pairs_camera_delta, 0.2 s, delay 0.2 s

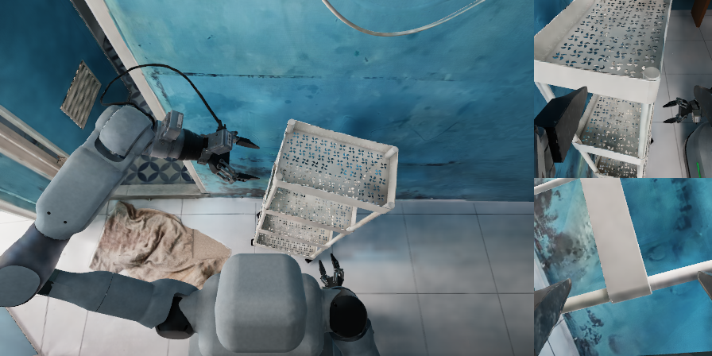R 237 322 1220, -27 -87 40, 32 -48 -82, 98. L -24 -37 727, 85 18 49, 1 93 -37, 81. Camera 1574, 1 -37 -93

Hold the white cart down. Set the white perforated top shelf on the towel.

R: position x=-31 y=-2 z=+3 rotation rx=+2.4 ry=+1.5 rz=-6.1 grip=-1 | L: position x=+60 y=+17 z=-3 rotation rx=-0.5 ry=-2.7 rz=+6.5 grip=-27
